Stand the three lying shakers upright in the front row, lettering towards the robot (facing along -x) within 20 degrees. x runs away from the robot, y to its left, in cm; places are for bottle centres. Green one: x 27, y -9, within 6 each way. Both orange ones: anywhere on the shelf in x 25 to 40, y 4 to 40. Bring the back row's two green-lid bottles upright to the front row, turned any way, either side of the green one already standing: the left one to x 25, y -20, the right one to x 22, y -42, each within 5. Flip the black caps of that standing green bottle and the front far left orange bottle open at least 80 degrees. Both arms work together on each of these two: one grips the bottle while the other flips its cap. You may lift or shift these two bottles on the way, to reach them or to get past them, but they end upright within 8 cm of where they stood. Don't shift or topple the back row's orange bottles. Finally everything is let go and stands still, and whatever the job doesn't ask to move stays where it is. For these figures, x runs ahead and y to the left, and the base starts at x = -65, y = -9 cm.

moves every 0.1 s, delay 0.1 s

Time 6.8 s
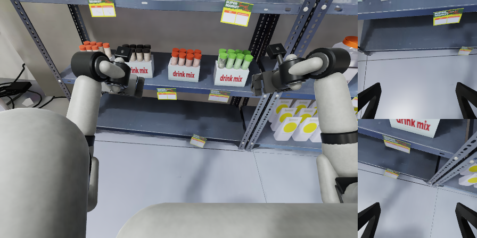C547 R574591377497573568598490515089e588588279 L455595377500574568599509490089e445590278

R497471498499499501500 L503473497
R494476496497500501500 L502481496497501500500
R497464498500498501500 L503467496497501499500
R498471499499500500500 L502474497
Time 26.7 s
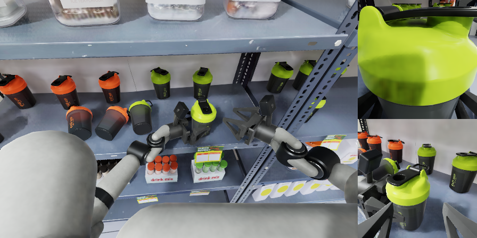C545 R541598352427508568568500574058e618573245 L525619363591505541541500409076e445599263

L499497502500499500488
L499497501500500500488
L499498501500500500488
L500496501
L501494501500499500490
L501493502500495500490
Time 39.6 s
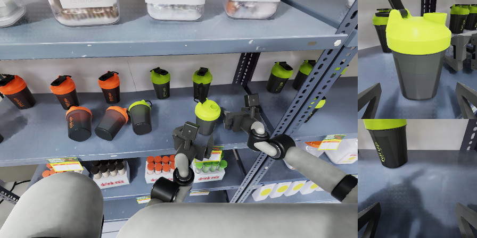C545 R555623384471527592596505529089e603584266 L521618352545505589589500455089e461609232

R487490523501495499500e484509512 L500498500
R483491529500492497500e480508518
R482490534500492498500
R478488530500490497500
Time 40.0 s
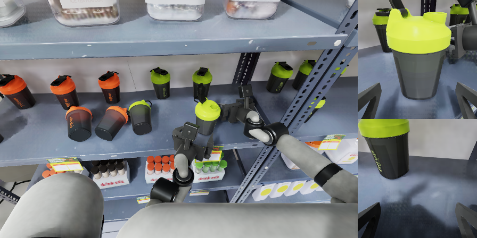C545 R551620395465528589593503536089e597586273 L521618352546504589589500454089e461609232

R476487525500489497500
R477487520500489498500
R481492514499492499500
R485495510499493499500
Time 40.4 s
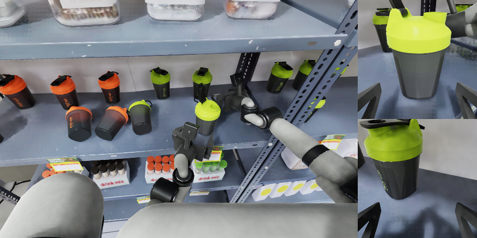C545 R545616404456529585589500546089e593583282 L521618352546504589589500454089e461609232

R485495507499492499500
R486495506499492499500
R488495505499494499500
R489497504499495499500
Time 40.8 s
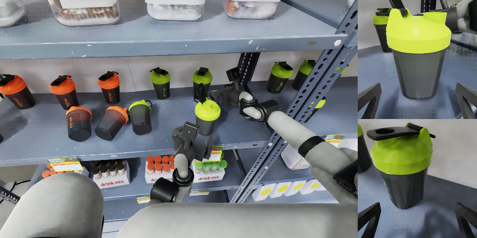C545 R541614407449530581585500553089e591580286 L521618352546504589589500454089e461609232

R490498503499495499500
R490498503499494499500
R490497503499494499500
R491497502499496499500
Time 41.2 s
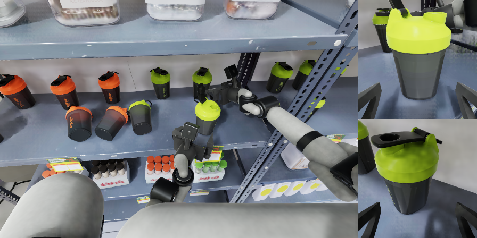C545 R539613408445532577581500558089e590579288 L521618352546504589589500454089e461609232

R493498500
R495501499
R496502498
R496501499
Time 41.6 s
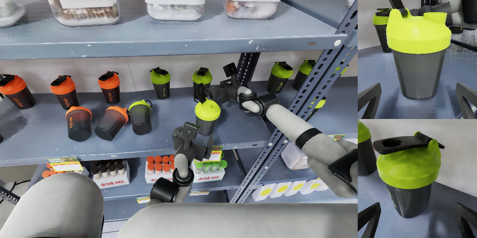C545 R539613409444532577581499559089e589578289 L521618352546504589589500454089e461609232

R496501499
R496500499
R498500499
hold
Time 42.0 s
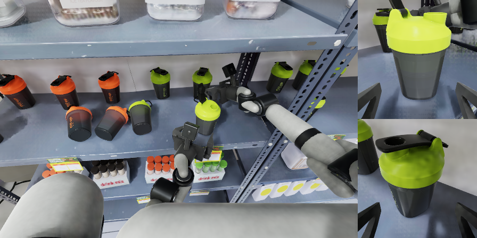C545 R538613409444532576580499560089e589578289 L521618352546504589589500454089e461609232

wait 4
R498499502
R495500504
R490502509500499500500
R485504514
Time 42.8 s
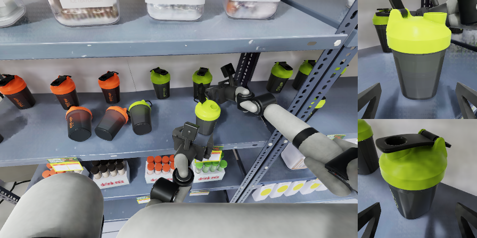C545 R536615410443534575580499560089e585578292 L521618352546504589589500454089e461609232

R482504519
R478502522
R482500521
R484499518
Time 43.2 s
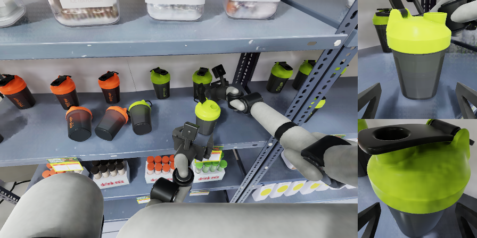C545 R529619417443535575579499561089e576576298 L521618352546504589589500454089e461609232

R490498511
R494497507
R499497504501500501474
R501496502501500501474
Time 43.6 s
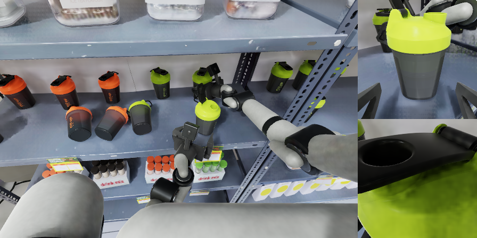C545 R525620420442534574579500561079e569574301 L521618352546504589589500454089e461609232

R501497501500500501484
R502498501500500500484
R502497501501500500484
R503494500
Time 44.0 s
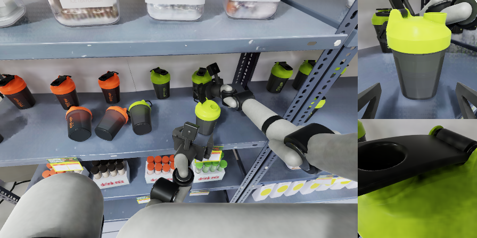C545 R525620420442534574579500562079e570574301 L521618352546504589589500454089e461609232

R504491499
R511486493500503501490
R517484486500506500490
R526487480501509499490
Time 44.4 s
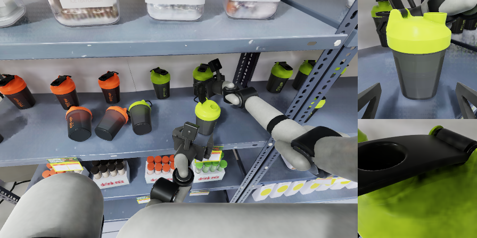C545 R527611418443531576580499560079e576576298 L521618352546504589589500454089e461609232

R532495476500512499490
R529500477499511499490
R526503475499510499490
R526502473500511500490
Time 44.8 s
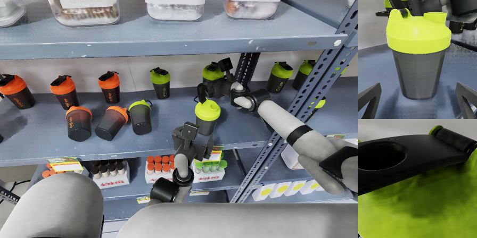C545 R537608410455530584588498547079e588580288 L521618352546504589589500454089e461609232

R528504470500512500490e519516469
R528507469498512500490e515518467
R527507469498513500490
R525506469499512500490
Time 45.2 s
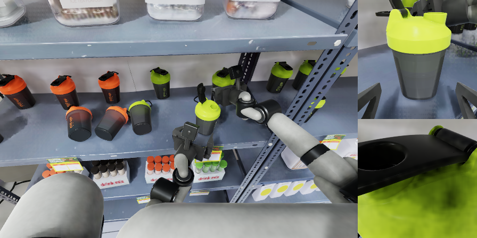C545 R547608398470530590595498532079e594586277 L521618352546504589589500454089e461609232

R522506467499512500490
R523509466498512500490e499522464
R519509468497510500490e488530461
R510509479498507501490
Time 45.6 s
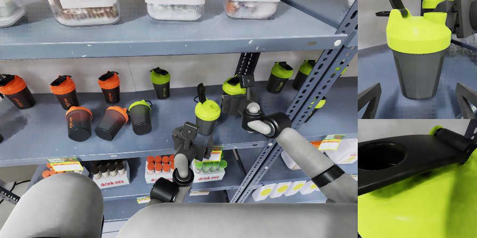C545 R556609386484531594598497517079e596592265 L521618352546504589589500454089e461609232

R504511483498505502490
R506508484499506500490
R507507484500506500490e482517478
R506509486499505501490
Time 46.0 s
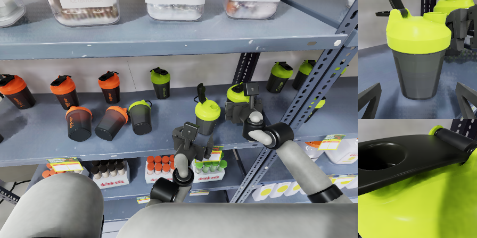C545 R557613380490532594599498511079e591599257 L521618352546504589589500454089e461609232

R504507490499503501490
R502504495e484510489
R504504497e479512489
R500507495499501501490
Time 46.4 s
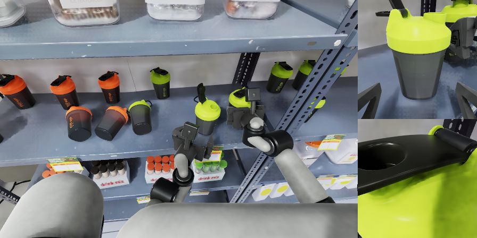C545 R559615378493532595600498508079e586603252 L521618352546504589589500454089e461609232

R499509494
R501504497e483508492
R500504498e479509492
R499504498
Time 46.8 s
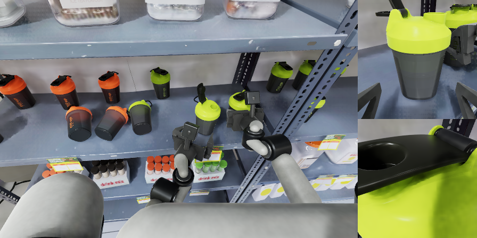C545 R559618377493533594600498508079e581606250 L521618352546504589589500454089e461609232

R499502498
R500502498e494502497
R500503498e494502497
R500502498
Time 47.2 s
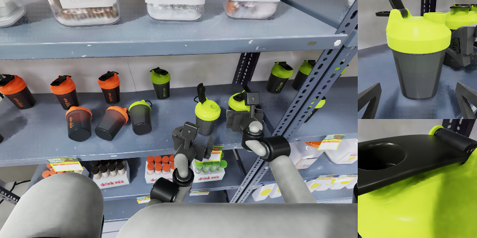C545 R559618377493532594600499508079e578607249 L521618352546504589589500454089e461609232

hold
hold
R500501499499501500514 L496498499501499500500
R500501499499501500511 L492498498501498501500
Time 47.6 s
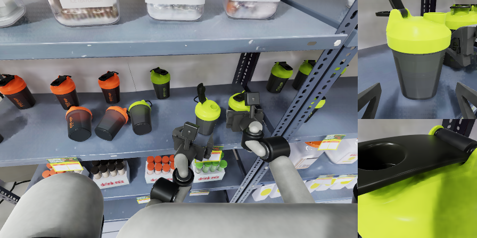C545 R559618376493532594600499508080e577607248 L520617352545504589589500455089e461609231

R500501499500500500509e484505497 L482496496504495503500
Re481505496 L475494495506492504500
R499498500 L471496493505491504500
R500497501 L473495493505491503500e504497482
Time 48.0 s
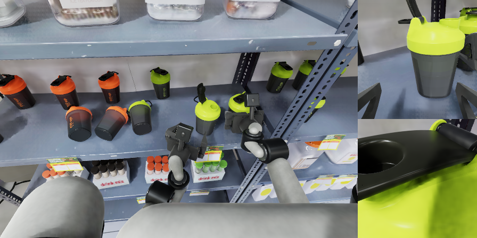C545 R559619376493533594600499507088e574609247 L511615351536499593593506464089e461608228

R501495498 L480496495504494503500e507498485
R501495494e484504492 L488499496502496501500
R502493483e484505480 L495496499
R502495473501500501500 L498497500
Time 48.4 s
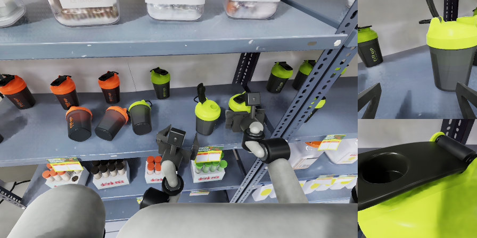C545 R559616373493532595600499508088e572609243 L506615350531497595595510470089e461608224

R502496466505499499500 L500497500
R503499463508499498500 L500498500
R500504465512497497500 L500498500
R499506471515496496500 L500498500e506500497
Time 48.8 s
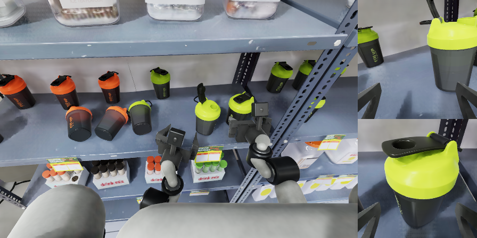C545 R559613360492518598600498509088e571609230 L506615350531497595595510470089e462608223

R500507482508497496500 Le507500497
R499508484506498496500
R498501485510497496500
R498503484510496496500
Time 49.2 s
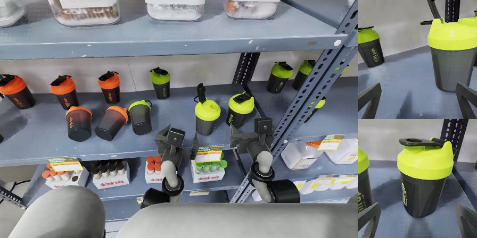C545 R558612354489501599599493511088e572607221 L505615350530497595595510471089e463608223

R499508489504498496500
R498503492503498496500
R498500492505498497500
R498501490505498497500
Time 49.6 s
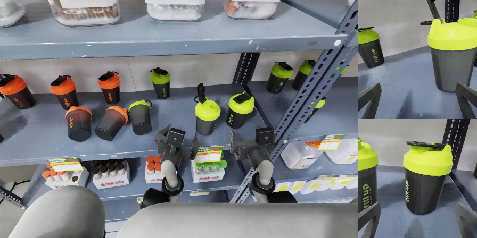C545 R558613350487494599599490513088e573606217 L505614350530496595595510470089e463608223

R498505490504498496500e506495495
R497503492503498496500e507496497
R498502493503498497500
R499500493504498497500
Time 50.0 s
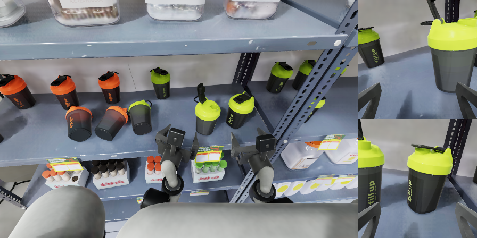C545 R557613347484488598598487514088e575605216 L505614350530496595595510470089e463608223

R499504495502499497500
R499504498
R498501499
hold
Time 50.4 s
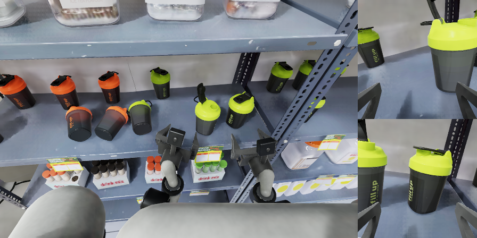C545 R557614346484487598598486514088e575604216 L505614350530496595595510470089e463608223

hold
B501504504
B501509508
B501514511
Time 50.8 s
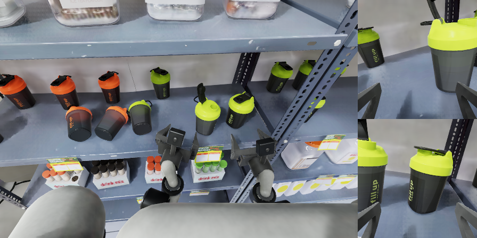C545 R556614346483487598598484515088e574604216 L505614350530496595595510471089e462608222

B502518512
B502519513
B502519513
B501519513
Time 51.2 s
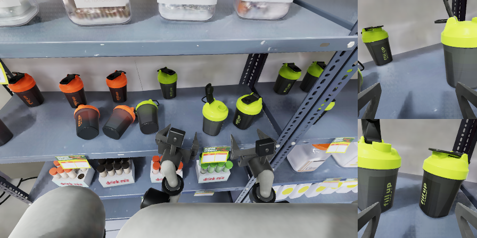C546 R551617343482487598597484516088e571607213 L500617346529496596595510472089e460611219

B501519513
B501519512
B501519512
B502519513
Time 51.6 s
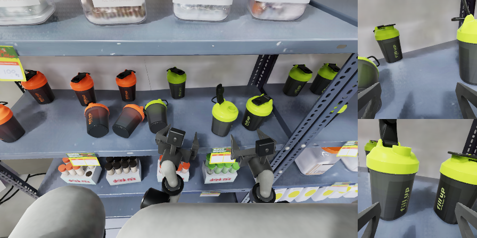C545 R555613346482487598597484516088e574604216 L504613350529496596595510471089e463607222

B502520513
B502520513
B501520513
B501519513
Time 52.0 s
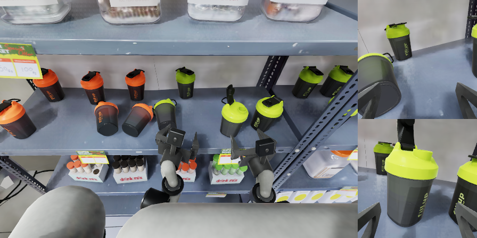C546 R554614347483487598598484515088e572604216 L503614350529496595595510471089e461607223

B501519513
B502519513
B502519513
B502519513
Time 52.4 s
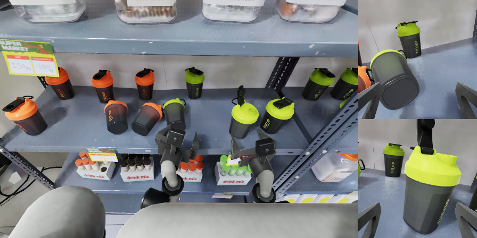C546 R554615346482487598597484516088e573605215 L503615349529496596595510471089e462608222

B501519513
B501519513
B501519512
B502519512
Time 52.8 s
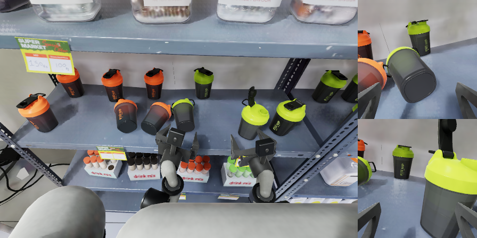C546 R554614345483487598598484515088e572605215 L502615348530496595595510471089e461608221

B502519513
B502520513
B501520513
B501520513
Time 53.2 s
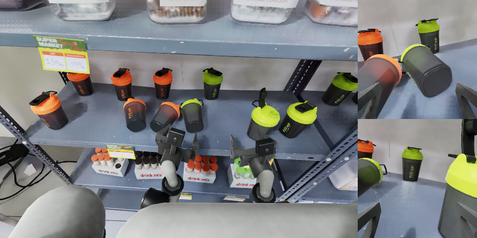C546 R553612348484487598598484514088e570602218 L501612352530496595595510470089e459605225

B501519513
B502519513
B502519513
B502519513
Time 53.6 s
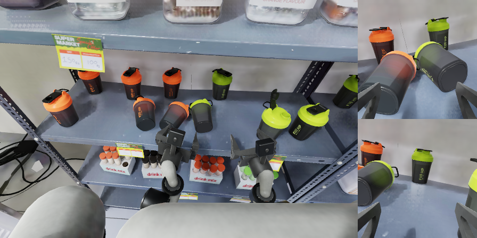C546 R557616347483487598598484515088e575606216 L505616350529496595595510471089e464609223

B502519513
B502519513
B502519513
B501519512
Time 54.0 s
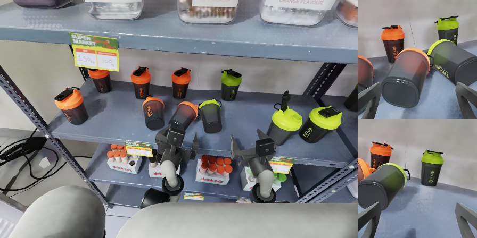C547 R557616343482487597597484516088e577606213 L506616346529496596595510472089e465610219

B501519512
B501519513
B501519513
B501519513
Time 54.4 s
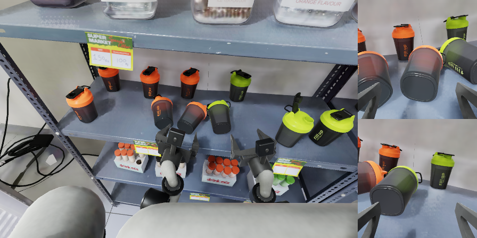C546 R554613348482487597597484516088e573604217 L502613351529496596595510472089e462607223

B501519513
B501519513
B501519513
B501519513
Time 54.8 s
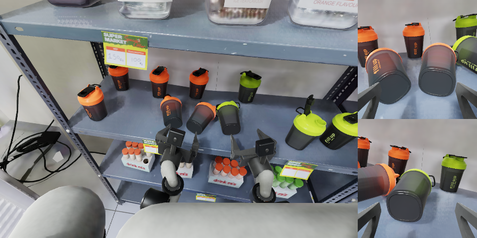C546 R556615351483487598598484515088e574606220 L505615354530496595595510471089e463609227

B501519513
B501519513
B501519513
B500519512
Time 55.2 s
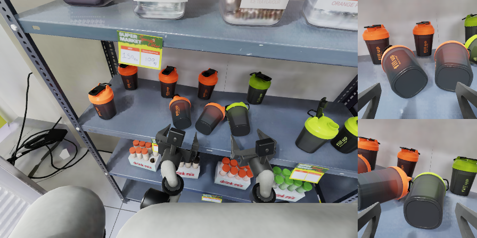C545 R553613346481487597597484517088e573604216 L502613349528496596596510472089e462607221

B500519512
B500519513
B499519513
B499520513
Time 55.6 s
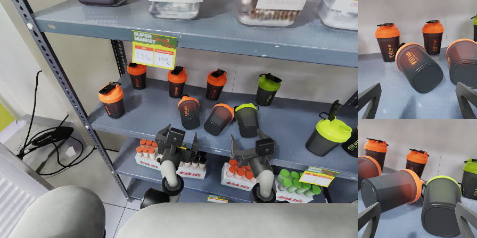C546 R557616345482487598597484516088e576606215 L506616348529496596595510471089e465609221

B499520513
B499520513
B500519513
B500519513
